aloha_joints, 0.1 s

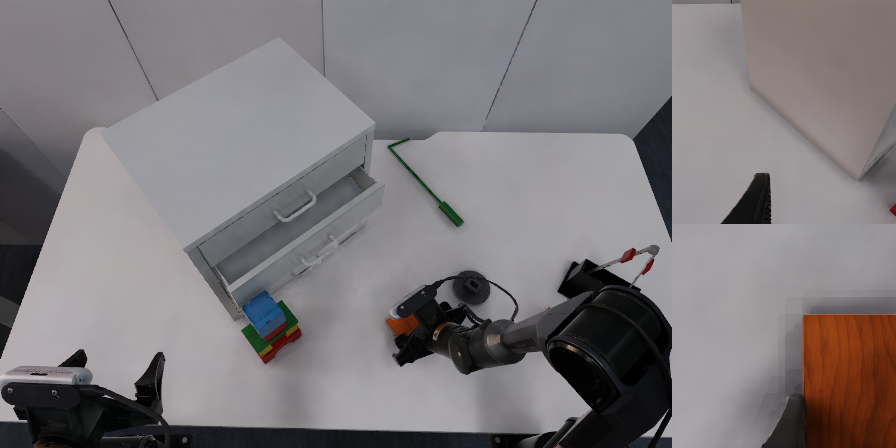R joints 38 104 -21 23 -18 -22, 231 -146 24, 39 23 -89, 57 -82 4, 74. L joints 1 1 -28 -4 62 3, 113 294 293, 86 -4 -51, -4 -100 1, 99. Camera -11 6 892, 48 0 -88, -1 -100 -1
[0.012, 0.010, -0.488, -0.072, 1.079, 0.047, 1.00, 0.662, 1.820, -0.368, 0.400, -0.315, -0.377, 0.74]

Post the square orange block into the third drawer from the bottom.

[0.012, 0.010, -0.488, -0.072, 1.080, 0.047, 1.00, 0.660, 1.852, -0.498, 0.621, -0.199, -0.592, 0.64]
